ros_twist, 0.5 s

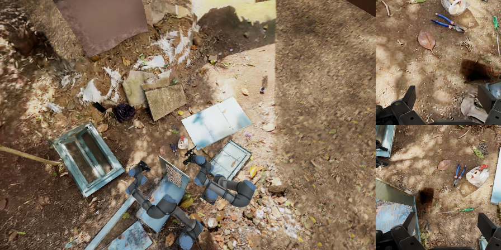R 388 -384 659, 48 -1 -88, -26 -96 -13, 87. L 772 -140 362, -3 -53 -85, -100 8 -1, 87. Camera 129 15 2518, 22 -35 -91, -85 -53 0

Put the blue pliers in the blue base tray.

right_twist: {linear: {x: -0.004, y: -0.045, z: -0.039}, angular: {x: 0.10, y: -0.02, z: -0.16}}
right_gripper: {position: 0.087}
left_twist: {linear: {x: 0.000, y: 0.000, z: -0.001}, angular: {x: 0.00, y: 0.00, z: 0.00}}
left_gripper: {position: 0.088}
